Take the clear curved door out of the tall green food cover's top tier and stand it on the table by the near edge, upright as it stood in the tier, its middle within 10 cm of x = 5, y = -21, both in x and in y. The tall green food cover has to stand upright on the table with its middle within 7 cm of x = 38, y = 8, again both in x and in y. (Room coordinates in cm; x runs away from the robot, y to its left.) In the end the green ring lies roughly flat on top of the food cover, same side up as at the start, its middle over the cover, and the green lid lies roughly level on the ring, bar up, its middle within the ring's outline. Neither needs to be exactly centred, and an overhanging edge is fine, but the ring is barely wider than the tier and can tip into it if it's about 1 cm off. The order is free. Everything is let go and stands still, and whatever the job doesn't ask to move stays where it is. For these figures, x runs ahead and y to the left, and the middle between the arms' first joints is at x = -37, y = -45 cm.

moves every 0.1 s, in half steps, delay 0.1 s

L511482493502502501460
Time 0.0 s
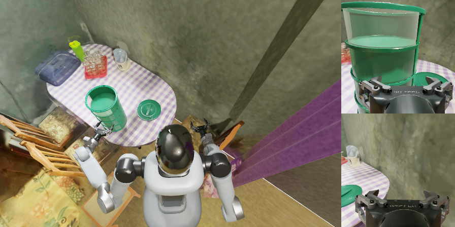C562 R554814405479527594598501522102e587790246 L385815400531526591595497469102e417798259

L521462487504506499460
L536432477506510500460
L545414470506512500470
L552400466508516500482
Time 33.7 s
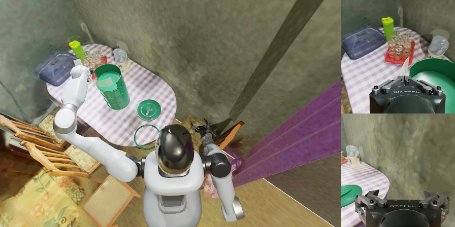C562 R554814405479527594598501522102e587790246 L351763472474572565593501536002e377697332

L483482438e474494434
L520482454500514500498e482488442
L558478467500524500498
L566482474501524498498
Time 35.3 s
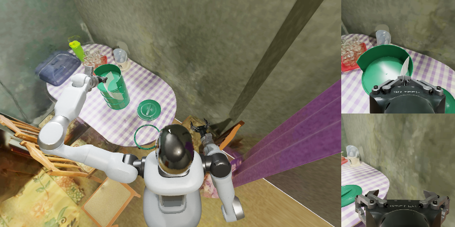C562 R554814405479527594598501522102e587790246 L393756455515571568597501478002e374687313

L557542486500522500498
L552552486500522500498
L553558483498522499498e509496519
L546558485498520499498e508496521
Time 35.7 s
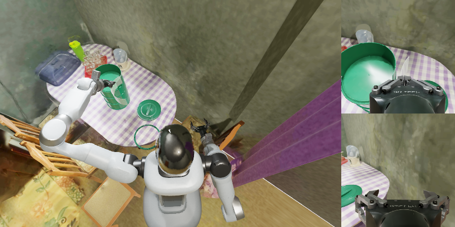C562 R554814405479527594598501522102e587790246 L405765452526571565592501462002e376685316

L543560484498520499498
L541562483498520499498
L539560482500520500498
L539560482500520500498
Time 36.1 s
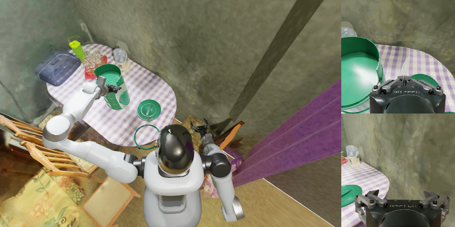C562 R554814405479527594598501522102e587790246 L413777449535572560586501449002e377686320

L539560480499520498498
L534560479499520498498
L527560479500518500498e491534516
L525560480500518500498e489536516
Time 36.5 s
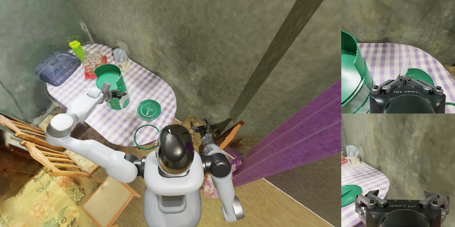C562 R554814405479527594598501522102e587790246 L420790445544572554578501437002e377690325

L523560478501518498498
L518560476501518498498
L516562474500518500498
L514562475500518500498
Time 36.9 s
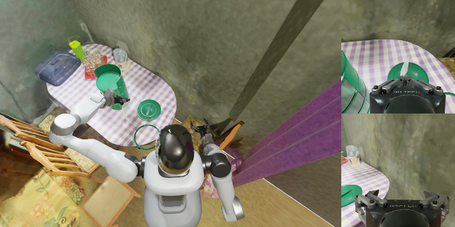C562 R554814405479527594598501522102e587790246 L425804439551572548568500427002e376697329

L514560475500518500498e497536518
L509562476500516500498e495538517
L511560476501516498498
L510562474500518500498
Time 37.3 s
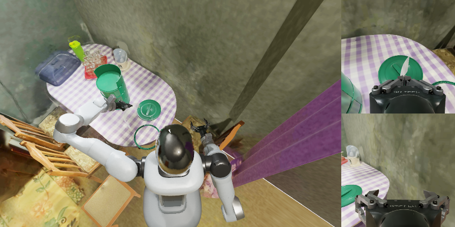C562 R554814405479527594598501522102e587790246 L428817433557572541558500419002e376703334

L510560474500516500498
L510560474500516500498
L511562472500518500498e502542520
L510560474500518500498e503544518
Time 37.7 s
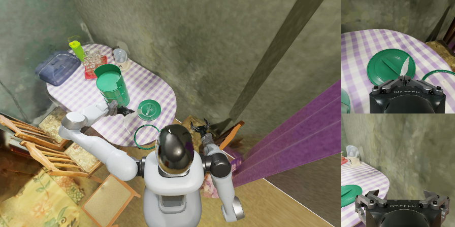C562 R554814405479527594598501522102e587790246 L430830427561572533547500412002e378709340

L506562481501512498498
L503560489500508500498
L503554490500506500498
L501538496502504501498
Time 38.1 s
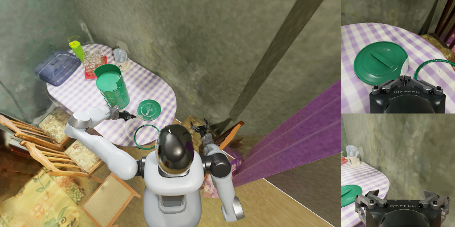C562 R554814405479527594598501522102e587790246 L432843422564572527539500408002e380717345

L500532500
L501526504
L501520504e499524502
L499516504e499520498
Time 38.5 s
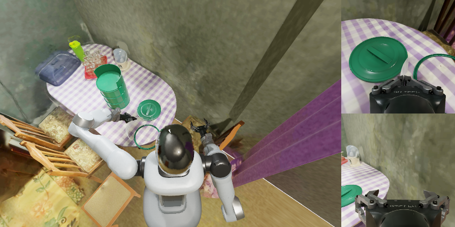C562 R554814405479527594598501522102e587790246 L432850421564572526537500407002e382722347

L499514504
L499510504
L501506504
L501508504
